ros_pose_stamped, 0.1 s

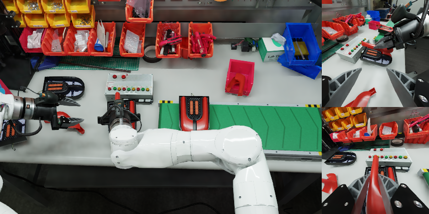R 569 170 102, 83 22 -51, 16 -97 -16, 20. L 535 302 137, 24 -77 -59, -96 -29 -1, 59. Camera -9 -12 965, 56 2 -83, -2 -100 -4
right_pose: {position: {x: 0.5689, y: 0.1699, z: 0.1021}, orientation: {x: -0.869, y: -0.028, z: -0.482, w: 0.110}}
right_gripper: {position: 0.0195}
left_pose: {position: {x: 0.5353, y: 0.3023, z: 0.1371}, orientation: {x: 0.714, y: -0.532, z: 0.366, w: 0.269}}
left_gripper: {position: 0.0593}

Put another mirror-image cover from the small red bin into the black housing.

right_pose: {position: {x: 0.5659, y: 0.1864, z: 0.0960}, orientation: {x: -0.864, y: -0.029, z: -0.489, w: 0.119}}
right_gripper: {position: 0.0043}
left_pose: {position: {x: 0.5353, y: 0.3022, z: 0.1371}, orientation: {x: 0.715, y: -0.532, z: 0.366, w: 0.269}}
left_gripper: {position: 0.0603}
